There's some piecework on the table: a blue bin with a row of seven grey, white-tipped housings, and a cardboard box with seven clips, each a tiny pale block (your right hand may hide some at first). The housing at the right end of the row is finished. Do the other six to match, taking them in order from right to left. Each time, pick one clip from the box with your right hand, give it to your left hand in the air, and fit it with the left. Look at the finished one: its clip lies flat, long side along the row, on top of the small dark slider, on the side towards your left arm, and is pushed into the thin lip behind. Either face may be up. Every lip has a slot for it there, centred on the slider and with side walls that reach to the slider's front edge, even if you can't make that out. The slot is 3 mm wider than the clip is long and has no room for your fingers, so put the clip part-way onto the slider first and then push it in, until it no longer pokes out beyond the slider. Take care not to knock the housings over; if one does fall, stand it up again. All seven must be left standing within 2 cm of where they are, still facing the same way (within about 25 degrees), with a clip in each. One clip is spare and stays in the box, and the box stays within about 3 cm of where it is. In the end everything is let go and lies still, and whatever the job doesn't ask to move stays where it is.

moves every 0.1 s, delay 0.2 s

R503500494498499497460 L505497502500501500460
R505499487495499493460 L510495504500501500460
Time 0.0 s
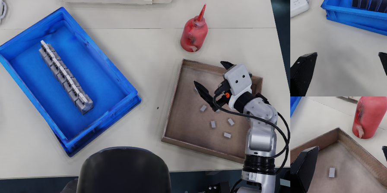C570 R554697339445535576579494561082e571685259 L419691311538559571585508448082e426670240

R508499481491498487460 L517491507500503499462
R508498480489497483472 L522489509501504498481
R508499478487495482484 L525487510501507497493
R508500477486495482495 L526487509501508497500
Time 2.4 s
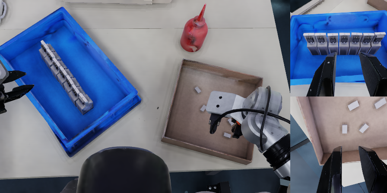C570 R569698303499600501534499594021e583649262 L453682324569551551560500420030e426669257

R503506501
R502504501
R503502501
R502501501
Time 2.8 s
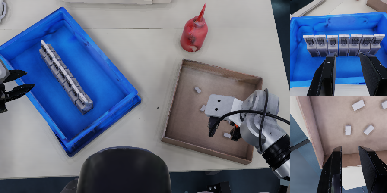C570 R569700302499600500534500594021e583649262 L454681324570550551559500419030e426669257

R502500501
R502500501
R502500501
hold
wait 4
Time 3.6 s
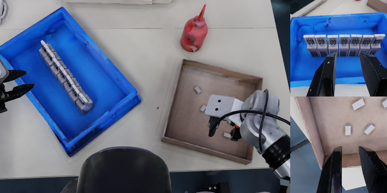C570 R569701302500600500535500594021e583649262 L453681324570550551559500420030e426669257

R499506500
R499512500500499500500
R499515501
R500514501
R500511501
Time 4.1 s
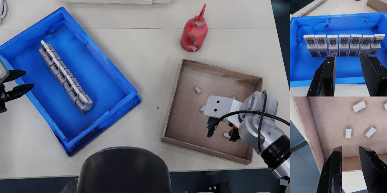C570 R568703302499600500535500594021e583651263 L453681324570550551559500420030e426669257

R501509501
R501507501500499499500
R501508501
R501508500
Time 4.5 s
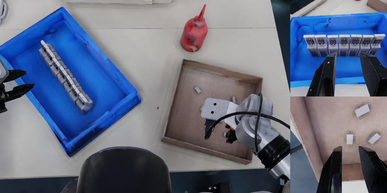C570 R568707303498600500535501594021e583653263 L453681324570550551559500420030e426669257

R500508501
R501505501
R501502501
hold
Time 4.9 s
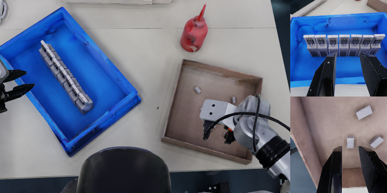C570 R568710303498600499535501594021e583654264 L453681324570550551559500420030e426669257

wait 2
R501503500
R501506500
R501508500
R500508501
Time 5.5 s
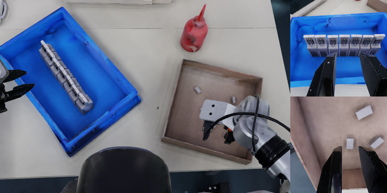C570 R568710303499600500535501594021e583655264 L453681324570550551559500420030e426669257

R500506501
R501505500
R501504500
R500504500
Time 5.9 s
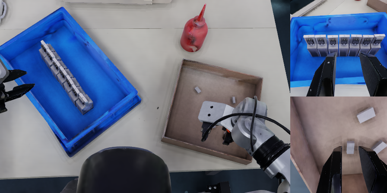C570 R568713303499600500535501594021e583656264 L453681324570550551559500420030e426669257

R500502500
hold
hold
hold
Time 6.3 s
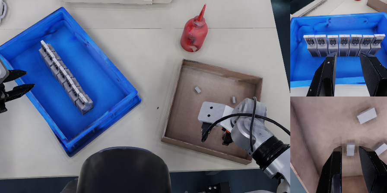C570 R568714303499600500535501594021e582657264 L453681324570550551559500420030e426669257

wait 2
R501501500500500500480
R501501500500500500480
R500501500500500500492
R500500500500500500494
R500500500500500500494
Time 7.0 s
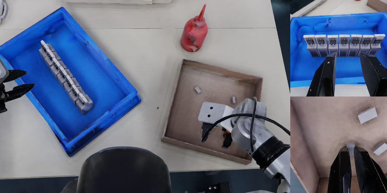C570 R568714303499600500534501594007e582657264 L453681324570550551559500420030e426669257

R500501500500500500494
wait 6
R500500500 L504499498
R500499500 L507499497499500499500
R500498500 L511498496498500496500
R500497500 L512498496497499494500
R500492500 L512497495497499492500
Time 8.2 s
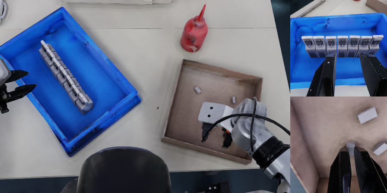C570 R568714303499600500534501594008e583657264 L455681324570550551559499419030e426669257

R500487500 L512497495496499490500
R499477500501500502494 L512498495495499488500
R497470500503499505494 L513498495495499487500
R495464501507497512494 L513497495495499487500
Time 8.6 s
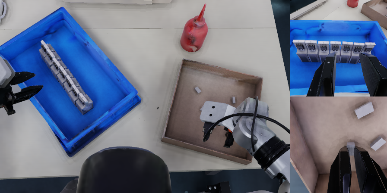C570 R569712303500600500535499594008e583655263 L459680323574545550559491420030e426671257

R491463502509496518494 L512497495494499488500
R483463505512495523494 L512498495494499488500
R476461512515495525494 L513498495494499487500
R468464515516495526494 L513497495495500487500
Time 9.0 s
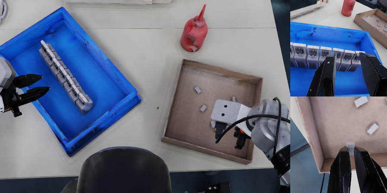C570 R571702301490599506534498594008e583644257 L463679321579537548558477422030e428674257

R463469515516496526494 L513497494495500487500
R463478510514496525494 L513497495495499487500
R464481508513497523494 L513497494494499487500
R463485508512497523494 L513497494494500487500
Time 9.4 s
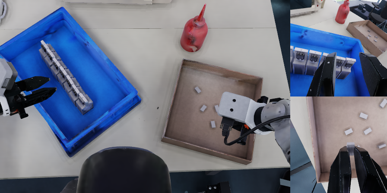C570 R562691306464591522530489595008e579632253 L467678320583528548555464424030e430677257

R463486508512497522494 L513498494494500487500
R463487508513498522494 L513498494494500487500
R464486508513498522494 L513498494494500487500
R463486508513498522494 L514498494494500487500
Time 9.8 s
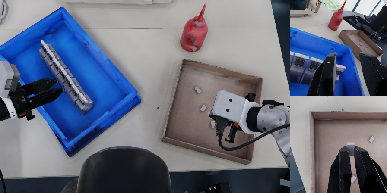C570 R550686309442575533530482593008e579632253 L471676319586517548550452428030e432681257

R464485509514498521494 L514498494494500487500
R464485509514498521494 L514498493494500487500
R465485508515497520494 L514498493494500488500
R465486507514497519494 L514497494494500487500
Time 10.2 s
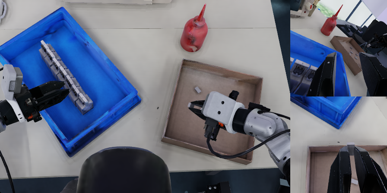C570 R538683312426552543535475590008e581637254 L475675318587507548542440432030e436685257

R466486507514498519494 L514497494494501487500
R466486507515498519494 L515497494494501487500
R466486507515498518494 L515497494494501488500
R468486508515499517494 L516497495494501487500
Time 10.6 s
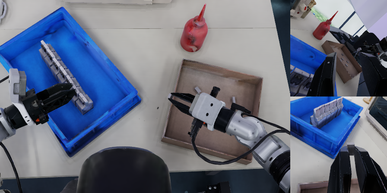C570 R527679316416524549541469586008e584648258 L479674317587497550534431436030e441690256

R468486508515499517494 L516497495495501487500
R468486508516499518494 L516496496495501488500
R468486507516499518494 L516496496495502489500
R469485507516499518494 L516495497496502490500e509505497
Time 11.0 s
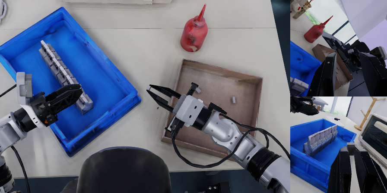C570 R515675319414496551549465580008e581664263 L482673317585487552524423441030e447693256

R471485507516499516494 L516495498497502491500e508504498
R480488504511499510494 L513496498498502494500
R484490504508499506494 L511496499499502496500
R485489504506499505494 L510496500499503497500
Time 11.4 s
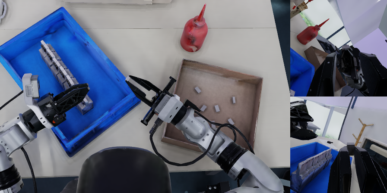C570 R504672322418469549557464573008e572678268 L486672317583481553516418445030e450695255

R483487504505499506494 L511495501500503497500
R487489502504499504494 L510497500499503497500
R488491501503498502494 L510497500499502497500
R489492502502498501494 L510496501500502498500
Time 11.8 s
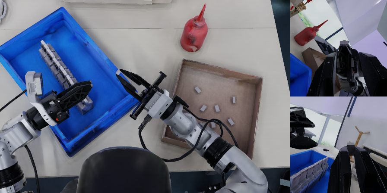C570 R500669325421462548561463570008e567682272 L487671319582480553515417446030e451695257

R490491501 L511495502500503498500
R490491501 L511496502500503498500
R492492499 L511497501500503498500
R494493497501497501494 L511496501
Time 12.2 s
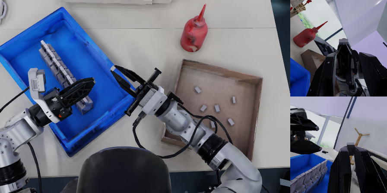C570 R497668326421461548561462570008e565683274 L489670320582480553514417446030e452695258

R497494497 L509498500
R497493497 L507499499
R497493497 L507499497
R497493497 L507499497
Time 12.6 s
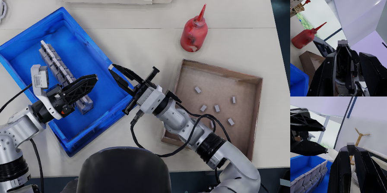C570 R496668327421461548561462570008e564683274 L490669322582479553514417446030e452695260

R498495497 L507499497
R498496498 L507498497
R499497499 L505498497
L503499498
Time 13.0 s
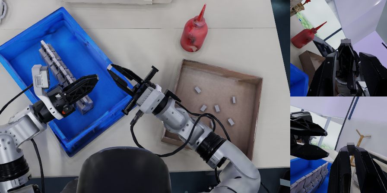C570 R496667326421460546560462570008e564683275 L490669322582479552513417446030e453695260

L502499498
hold
hold
hold
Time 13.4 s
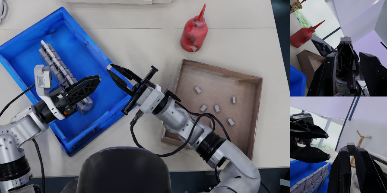C570 R495666326420460546560462571008e564683275 L491669321583478551512417445030e453695260

hold
L502500503
L504500505
L505499507
L504501507
L504501507
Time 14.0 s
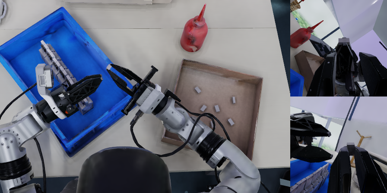C570 R495666326420460546560462571008e564683275 L493668321583477550511417445030e453695261

L504500507
L504500507
L502501505
L501502503
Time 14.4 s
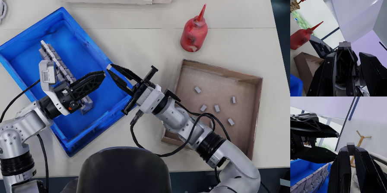C570 R495666326420460546560462571008e564683275 L494667323583477550511417445030e454695262

L500502502
L500501502
L500501502
L500501502
L500501502
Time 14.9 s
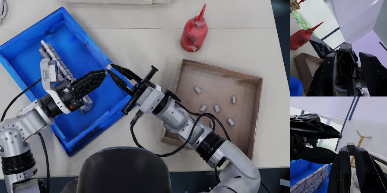C570 R495666326420460546560462571008e564683275 L494667324583477551511417445030e455695263

hold
hold
hold
hold
